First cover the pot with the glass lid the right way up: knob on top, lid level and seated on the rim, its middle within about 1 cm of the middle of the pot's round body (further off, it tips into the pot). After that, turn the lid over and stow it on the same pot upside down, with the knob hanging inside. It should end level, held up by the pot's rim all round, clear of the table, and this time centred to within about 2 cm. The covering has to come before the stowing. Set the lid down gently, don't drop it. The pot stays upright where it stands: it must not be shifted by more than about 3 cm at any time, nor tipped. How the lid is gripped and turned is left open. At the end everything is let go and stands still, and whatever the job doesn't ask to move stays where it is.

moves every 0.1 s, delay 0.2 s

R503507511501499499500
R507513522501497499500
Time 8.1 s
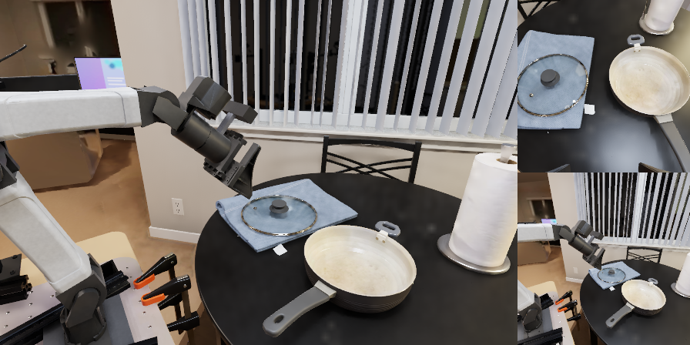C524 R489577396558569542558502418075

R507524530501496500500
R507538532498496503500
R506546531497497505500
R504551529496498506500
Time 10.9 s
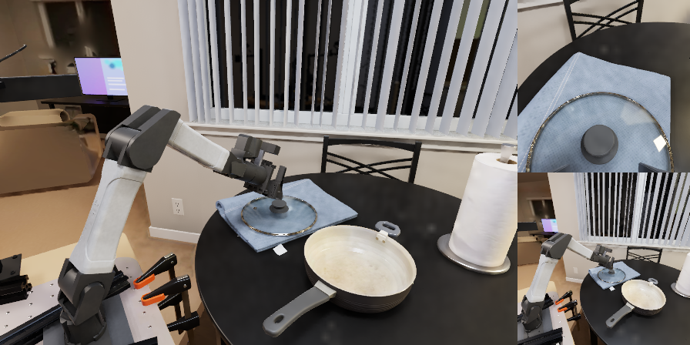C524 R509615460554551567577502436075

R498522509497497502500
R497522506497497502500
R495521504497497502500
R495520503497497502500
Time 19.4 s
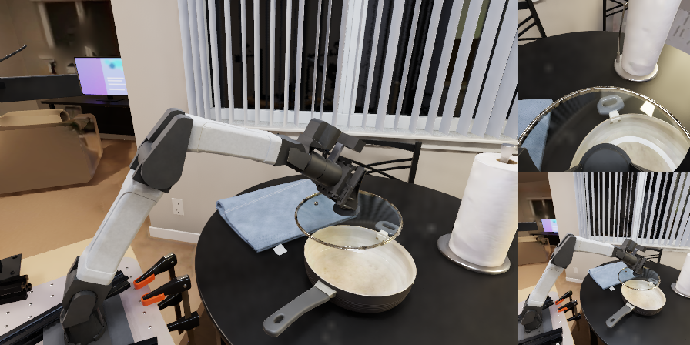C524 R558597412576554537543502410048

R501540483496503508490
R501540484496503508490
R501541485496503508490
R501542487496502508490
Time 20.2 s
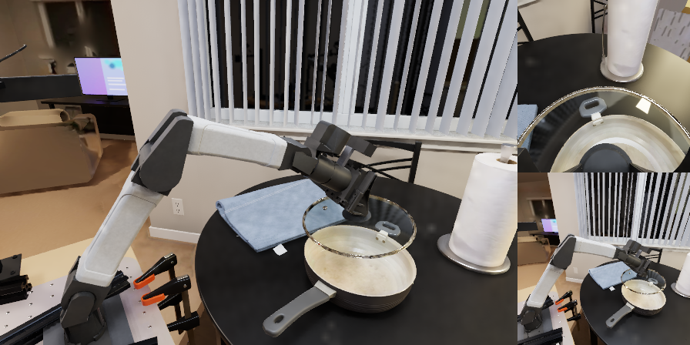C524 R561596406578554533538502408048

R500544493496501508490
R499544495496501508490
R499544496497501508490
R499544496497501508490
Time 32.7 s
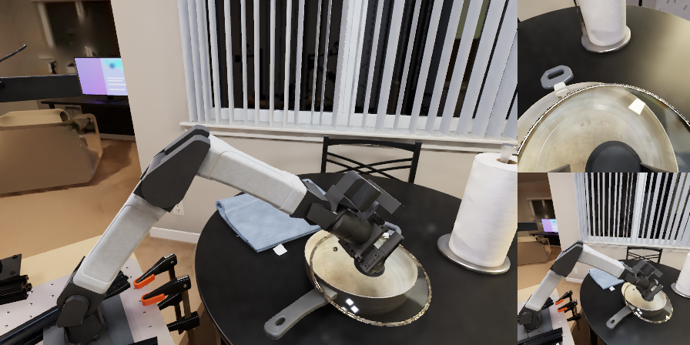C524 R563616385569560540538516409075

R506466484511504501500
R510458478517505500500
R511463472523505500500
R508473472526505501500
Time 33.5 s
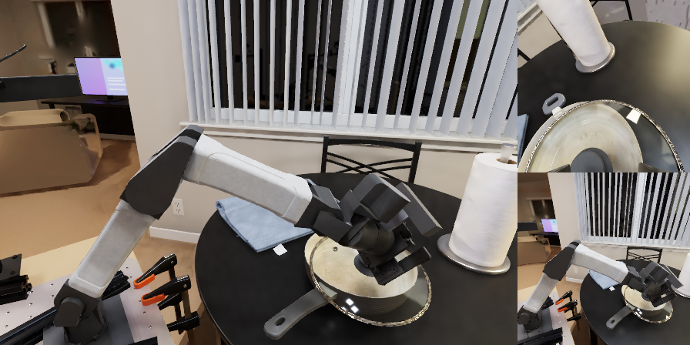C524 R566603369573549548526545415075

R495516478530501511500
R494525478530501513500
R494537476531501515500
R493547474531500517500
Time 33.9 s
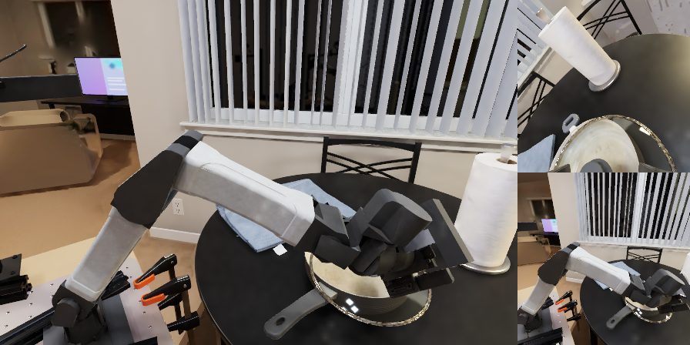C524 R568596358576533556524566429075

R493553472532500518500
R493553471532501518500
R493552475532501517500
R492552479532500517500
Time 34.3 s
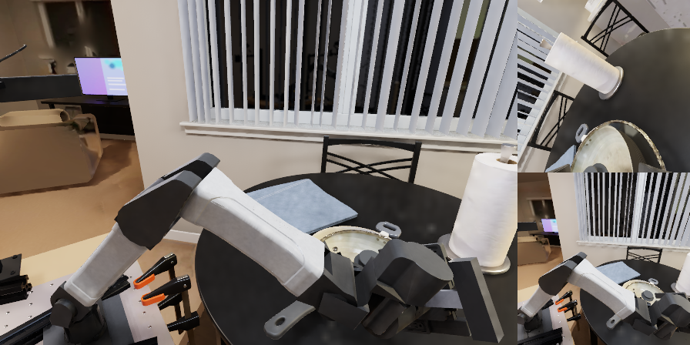C524 R569601346576521561518584448075

R491560491532500518500
R490569500532500519500
R490566506526499519500
R489557516520499519500
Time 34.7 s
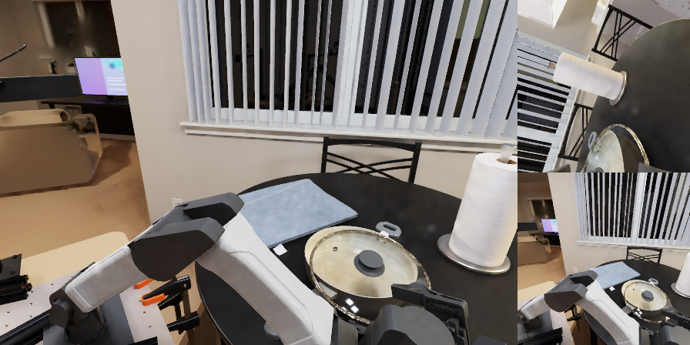C524 R570609340577506563516594471075

R490543526513499514500
R492531530508499509500
R495529532506499508500
R496527527504501508500
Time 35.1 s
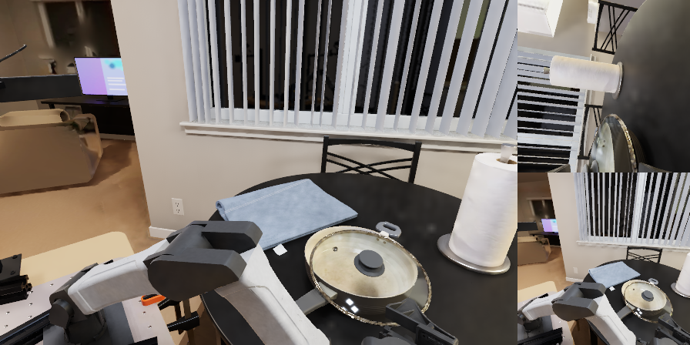C524 R567618344576504565507599485074

R497524514503502506500
R496523514502501506500
R496522518502500506500
R495522521502499506500
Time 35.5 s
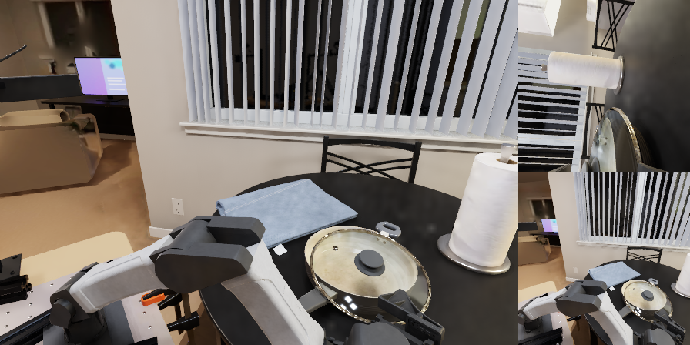C524 R567619349577504564506599487073

R495522524501498506500
R494522526501498506500
R493522529501497506500
R492522531501496506500
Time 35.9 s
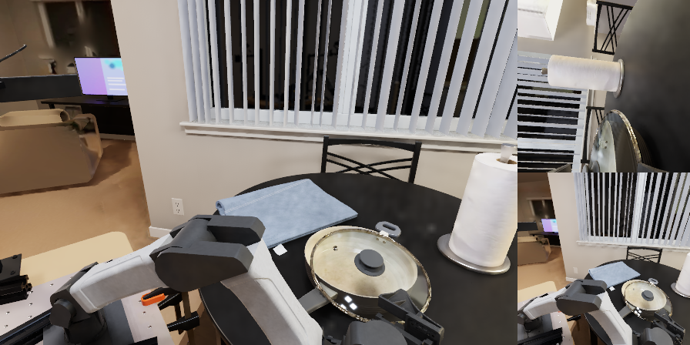C524 R568619349579504561505599487073

R491522529502494506500
R490523528502493506500
R489523527502493506500
R489523527502493506500
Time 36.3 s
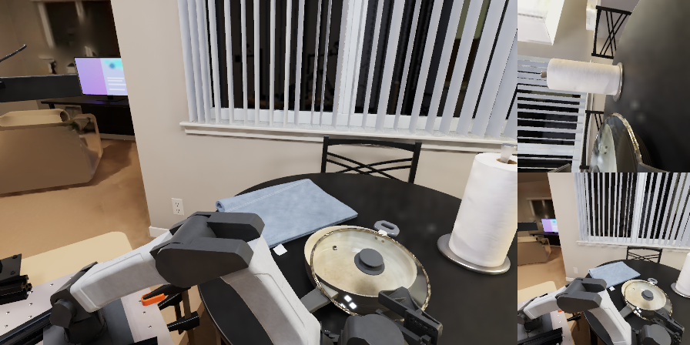C524 R569619350581504559505599486073

R489523526502493506500
R489523526502493506500
R489523525502493506500
R488523523502493507500
R488523521502493507500
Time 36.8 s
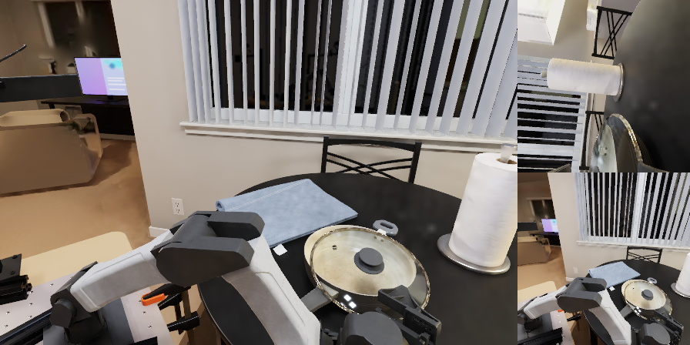C524 R569619351581504559506599486073

R489522517502494507500
R489521512502494506500
R490521509501495506500
R491521505501496505500
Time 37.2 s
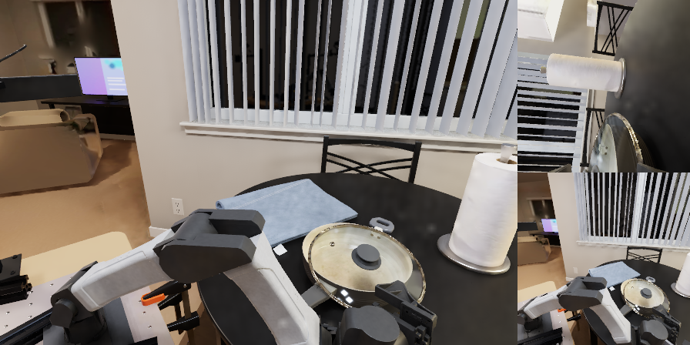C524 R569619355579504561505599487072

R491520505500496505500
R491521505500496505500
R491520505501496505500
R492520505501496505500
R491521505501496505500
R491520505500496505500
R491521505500496505500
R491520504500496505500
R492520505501496505500
R492520505501496505500
R500500500500500500500
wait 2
R500502500
R500502500
R500501497
R500499493
R498498485500499502500
R496498477500498503500
R495501471500497502500
R494504467500497501500
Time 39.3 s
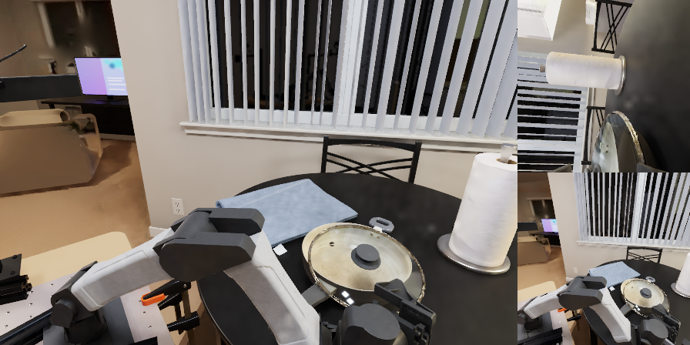C524 R568619355578506562502599488072

R496506466499499501500
R500506467
R503510468497504498500
R506513469497506497500
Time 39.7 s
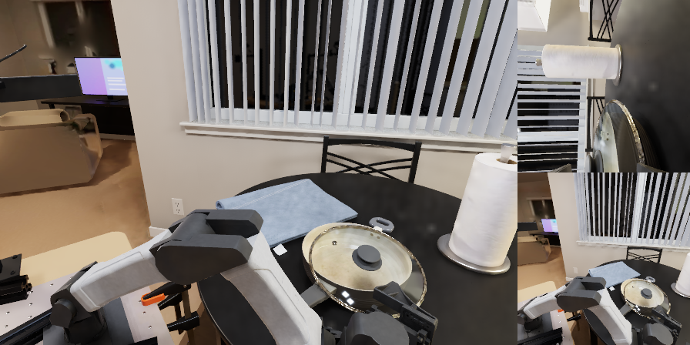C524 R565619353573507568499600491072

R507515469497507497500
R507519469497507498500
R508521469497507499500
R508524469497508499500
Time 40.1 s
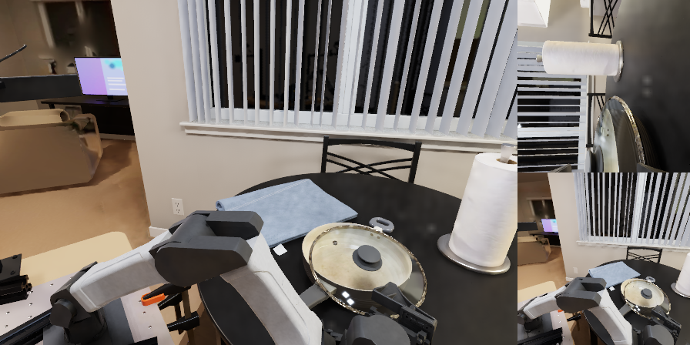C524 R565619353572506570500600491072

R508524469497509499500
R508524469497509500500
R508524469497510501500
R509524469497510501500
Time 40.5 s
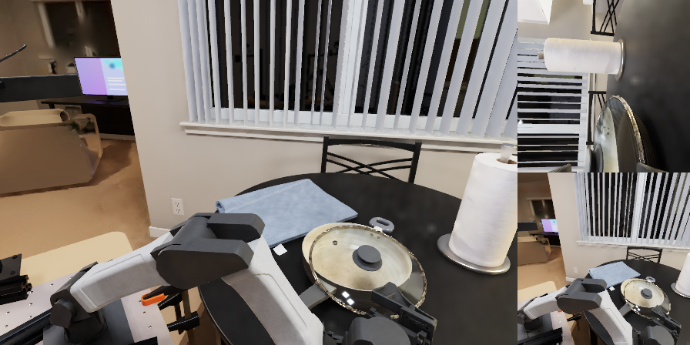C524 R564619353571505571502600491072

R509524469497510501500
R509524469497510501500
R509524469497510501500
R509524469497510501500
R509524469497510501500
R509524469497510501500
R509524469497510501500
R509524469497510501500
R509524469497510501500
R509524469497510501500
R500500500500500500500
hold
R500501498
R500501498
R500496497
R501491496
R502485490499502500500
R504480484498504499500
R505481479497505497500
R507483475497507495500
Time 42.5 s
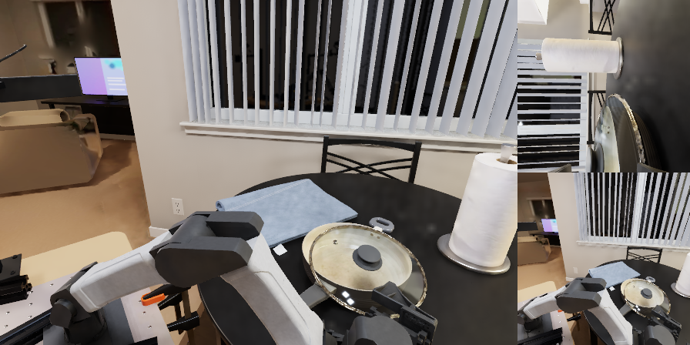C524 R564619354570508571497600492072

R509483472496508493500
R510484470496508493500
R510484467496509493500
R511485464495510493500
R512485462495511493500
R512485461495511493500
R512485463495511493500
R512485464495510493500
R512486464495510493500
R512485464495510493500
R512485464495510493500
R512485467495510494500
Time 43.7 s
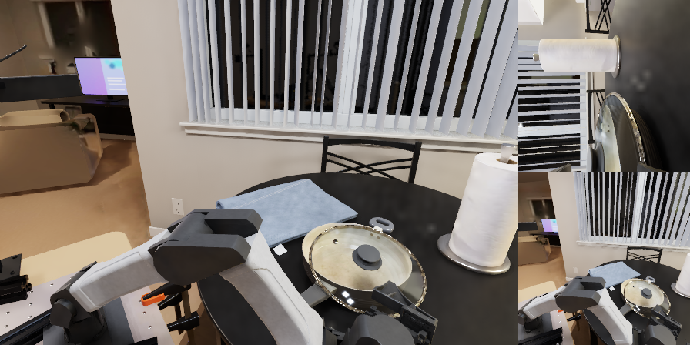C524 R564619353570508571496600492072

R512485472496509494500
R511483484497506494500
R509482497498503495500
R507481503499500495500
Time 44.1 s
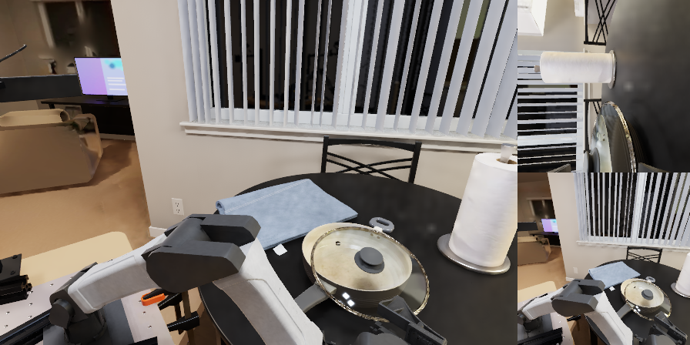C524 R565620343576510564496599489074

R505483505499499496500
R503487506500499497500
R501493505
R500499503
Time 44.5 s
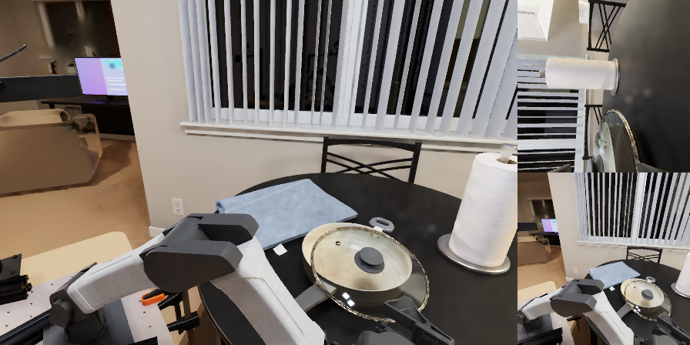C524 R567616344577508564500599488074

R499502500
R499502499
R499503499
R499503499
R499503499
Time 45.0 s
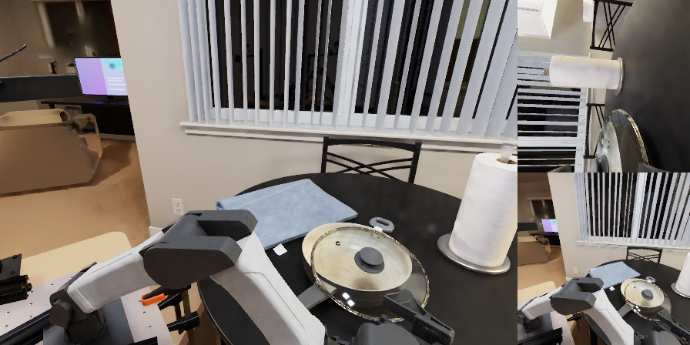C524 R567615344577507564501599488074

R499503499
R499503499
R499503499
R499503500
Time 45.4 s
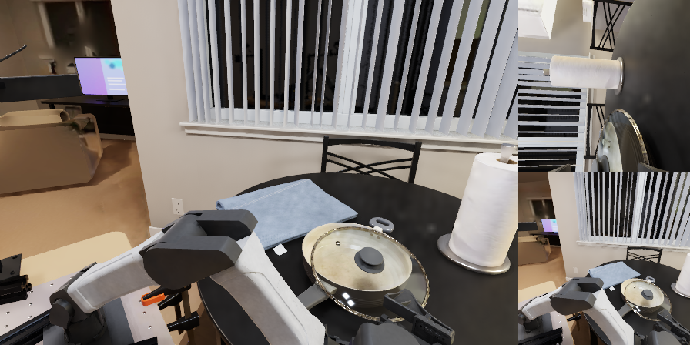C524 R567615344577507564501599488074

R499507500
R499512500
R499518500
R499524501
R499530501501500503500
R498531501501500504500
R498534500501500505500
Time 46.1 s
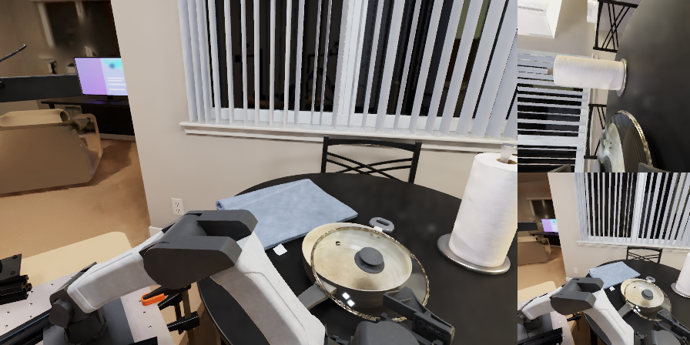C524 R567614344577504564505599487074

R499532500501500505500
R499533500501500504500
R499533501501500504500
R499532500501500504500
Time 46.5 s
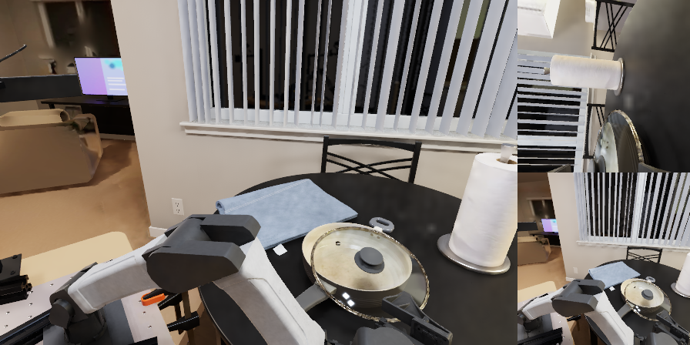C524 R567617344577505564504599487074

R499529500501500504500
R499525500501500503500
R499523501
R499522501501500503500
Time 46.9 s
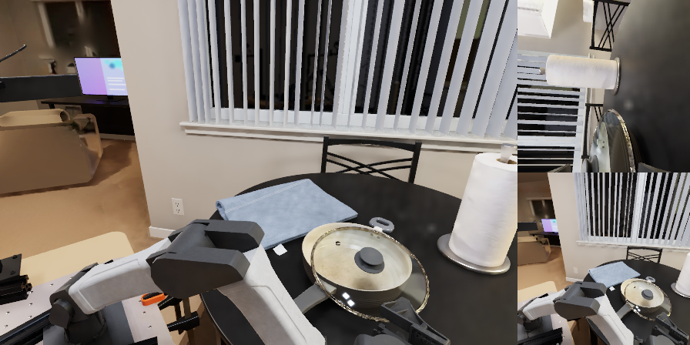C524 R567620344577506564503599487074

R499522500501500504500
R499523500501500504500
R499522500501500504500
R498520501501500504500
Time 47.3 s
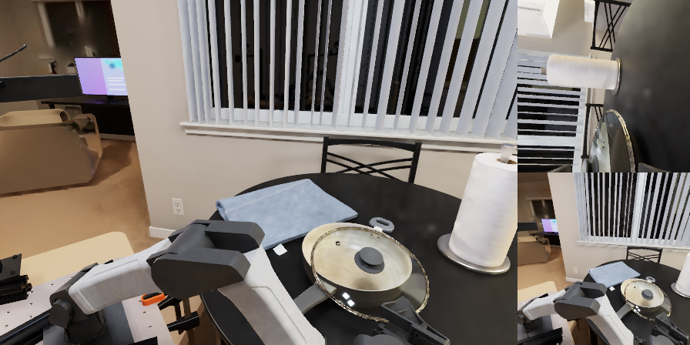C524 R567620344577505564504599487074

R498513500
R499504500
hold
hold
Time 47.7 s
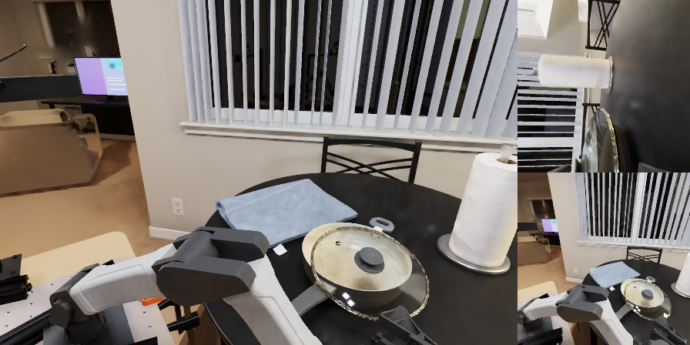C524 R566625345577507564500599488074

R500500505
R500500511
R500500518
R499499526
R498500522
R497500520
R498497516
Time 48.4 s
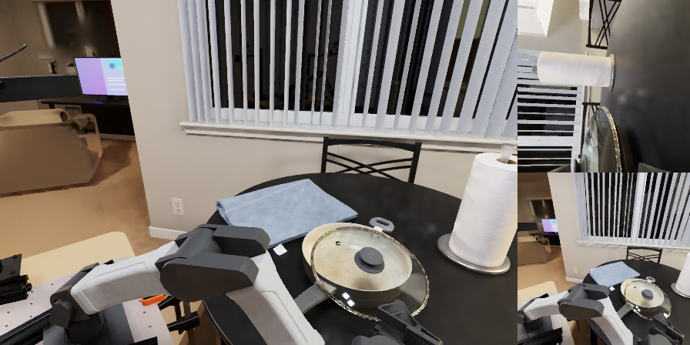C524 R567626351576507565501599488074

R497496515
R497495513
R497493512
R498490511
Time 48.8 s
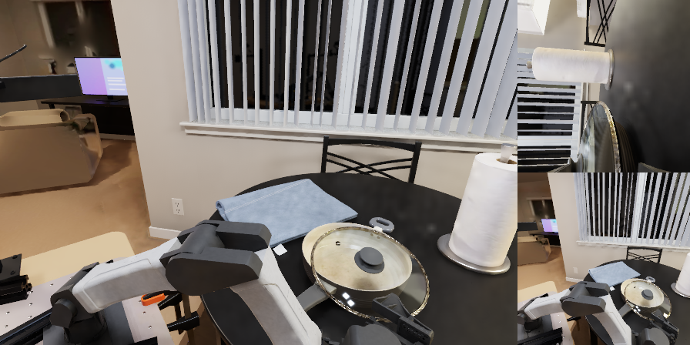C524 R567628355576508565500599488074

R498490511
R498489512
R498488512
R498488511
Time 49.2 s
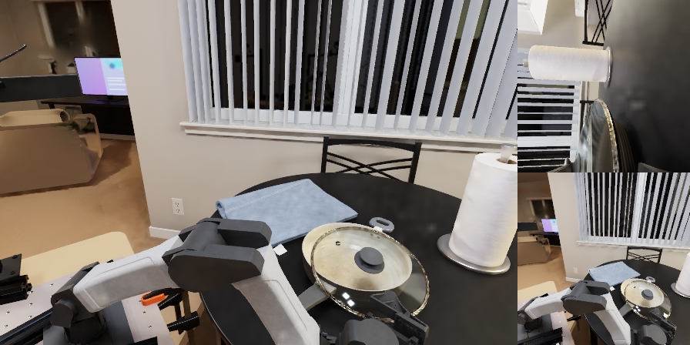C524 R567628358576509564499599488074

R498487508
R498487505
R497487503
R497486503
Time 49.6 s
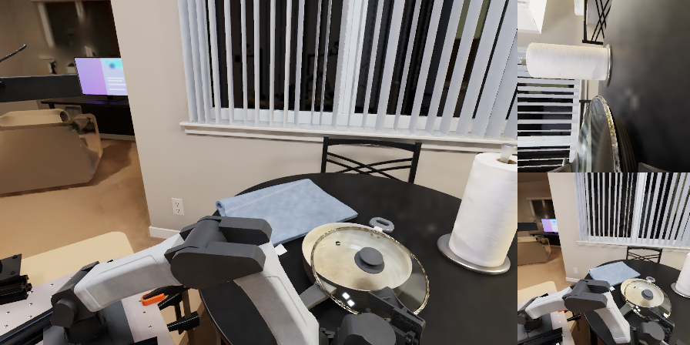C524 R567629360576509564499599488074

R497486503
R498486503
R499484503
R501484502500500497500
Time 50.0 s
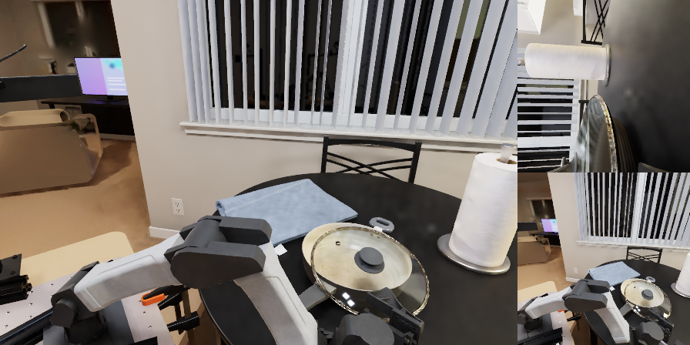C524 R566629360576510564497599488074

R501487501
R500495500
hold
R499505500
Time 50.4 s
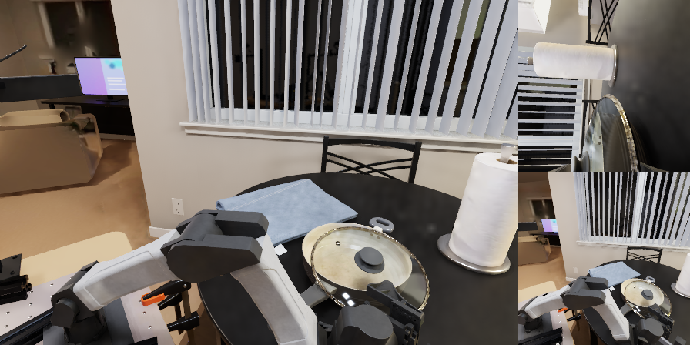C524 R567624360576507564501599488074

R499504500
R500503500
R500503500
R500503500
R500503500
R500503500
R500503500
R500503500
R500500500499500500460
R500497500499500500460
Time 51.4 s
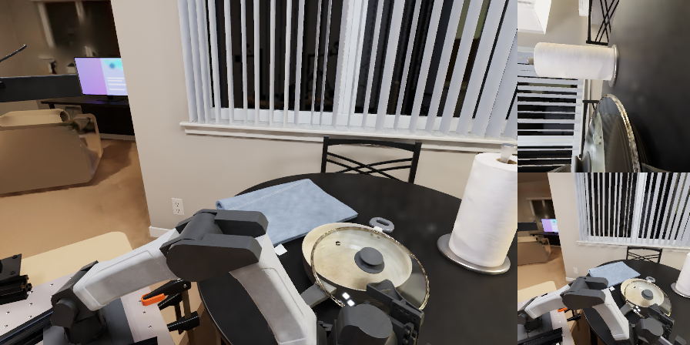C524 R566624360576507564501599488074

R500492500498499500460
R499486500497499499464
R499481500496499498477
R499484500496499498482
